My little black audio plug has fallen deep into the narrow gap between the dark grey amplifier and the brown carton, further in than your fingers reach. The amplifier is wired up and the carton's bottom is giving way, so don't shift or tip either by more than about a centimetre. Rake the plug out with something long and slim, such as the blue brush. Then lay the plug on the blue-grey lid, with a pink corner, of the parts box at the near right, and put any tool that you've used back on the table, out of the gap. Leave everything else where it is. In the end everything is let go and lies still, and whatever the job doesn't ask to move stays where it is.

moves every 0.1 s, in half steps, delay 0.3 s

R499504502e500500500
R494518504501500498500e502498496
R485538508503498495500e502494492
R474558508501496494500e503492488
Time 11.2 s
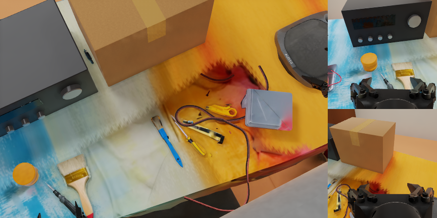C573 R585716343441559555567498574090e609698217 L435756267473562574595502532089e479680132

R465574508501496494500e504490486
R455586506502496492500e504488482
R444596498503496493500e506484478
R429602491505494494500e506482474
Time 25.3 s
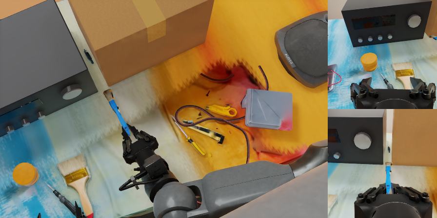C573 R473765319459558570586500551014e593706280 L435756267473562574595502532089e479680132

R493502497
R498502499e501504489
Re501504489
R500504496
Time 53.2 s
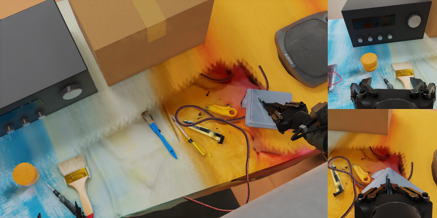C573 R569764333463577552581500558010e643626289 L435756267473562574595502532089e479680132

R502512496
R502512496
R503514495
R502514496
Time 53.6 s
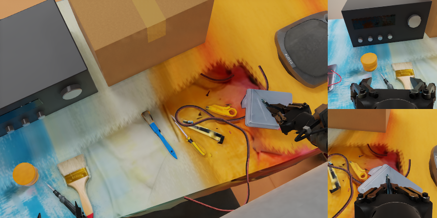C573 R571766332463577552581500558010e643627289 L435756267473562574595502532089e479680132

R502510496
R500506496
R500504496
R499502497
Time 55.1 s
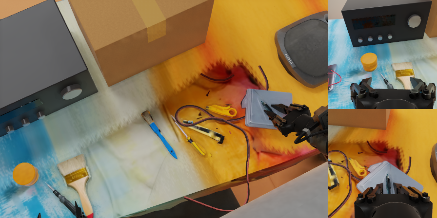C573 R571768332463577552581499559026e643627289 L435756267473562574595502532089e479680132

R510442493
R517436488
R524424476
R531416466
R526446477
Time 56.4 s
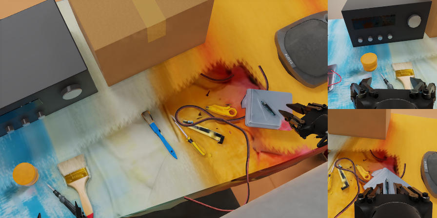C573 R576748326463577552581499559026e643607283 L435756267473562574595502532089e479680132

hold
hold
hold
hold
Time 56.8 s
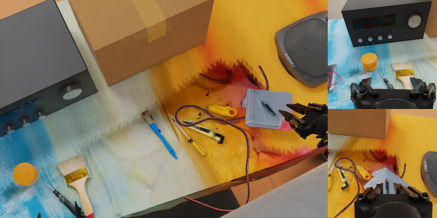C573 R576748326463577552581499559026e643607283 L435756267473562574595502532089e479680132

hold
hold
hold
hold
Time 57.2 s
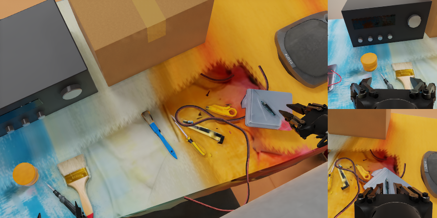C573 R576748326463577552581499559026e643607283 L435756267473562574595502532089e479680132

done
